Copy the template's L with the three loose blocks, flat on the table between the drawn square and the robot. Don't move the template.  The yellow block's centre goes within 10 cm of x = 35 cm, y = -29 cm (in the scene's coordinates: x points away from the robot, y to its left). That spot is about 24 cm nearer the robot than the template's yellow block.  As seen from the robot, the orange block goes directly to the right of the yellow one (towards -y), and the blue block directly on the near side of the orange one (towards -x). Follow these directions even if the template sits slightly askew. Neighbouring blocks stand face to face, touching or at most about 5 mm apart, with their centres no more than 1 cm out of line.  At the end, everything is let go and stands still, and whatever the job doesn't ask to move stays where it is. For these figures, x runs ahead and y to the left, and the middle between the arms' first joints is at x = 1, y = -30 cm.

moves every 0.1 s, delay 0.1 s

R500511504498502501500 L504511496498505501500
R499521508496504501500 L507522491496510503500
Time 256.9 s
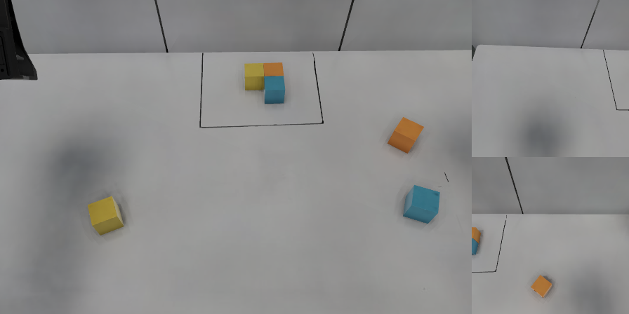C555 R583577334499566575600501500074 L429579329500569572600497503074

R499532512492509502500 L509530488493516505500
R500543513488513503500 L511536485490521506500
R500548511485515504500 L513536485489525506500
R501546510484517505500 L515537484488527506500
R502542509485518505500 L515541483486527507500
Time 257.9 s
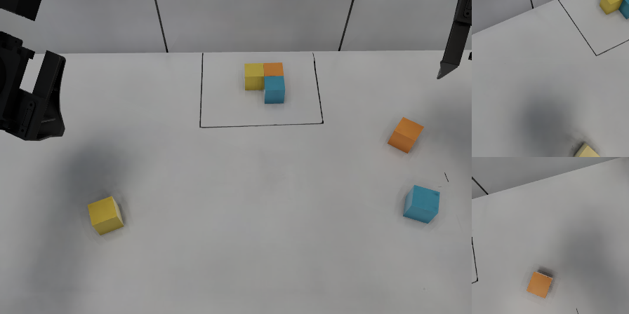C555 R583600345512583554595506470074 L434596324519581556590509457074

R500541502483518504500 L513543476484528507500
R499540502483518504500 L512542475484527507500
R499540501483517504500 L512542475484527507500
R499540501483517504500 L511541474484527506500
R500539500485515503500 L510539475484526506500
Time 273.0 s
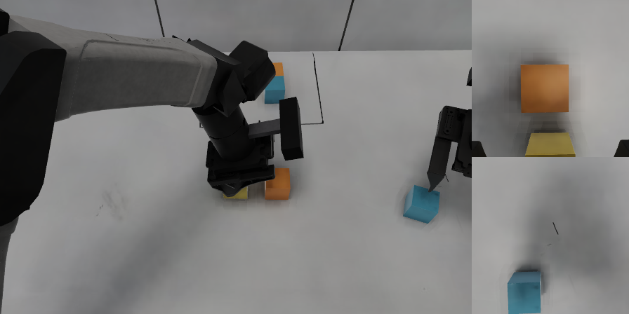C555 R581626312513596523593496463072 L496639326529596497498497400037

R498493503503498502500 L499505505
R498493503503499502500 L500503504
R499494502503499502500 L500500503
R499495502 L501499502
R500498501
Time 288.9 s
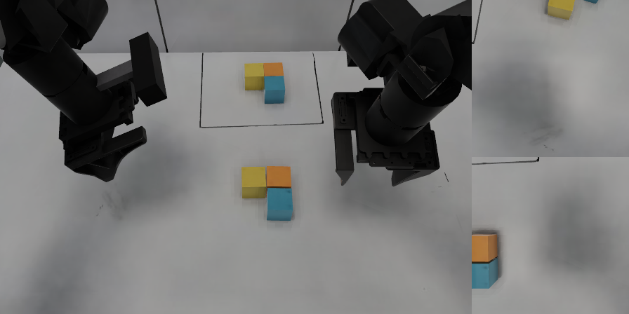C555 R545614311501596528600499497067 L453611320527596506525499403066

hold
hold
hold
hold
hold
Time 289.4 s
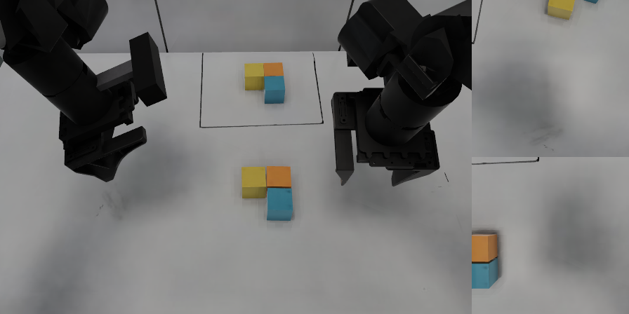C555 R545614311501596528600499497067 L453611320527596506525499403066

done
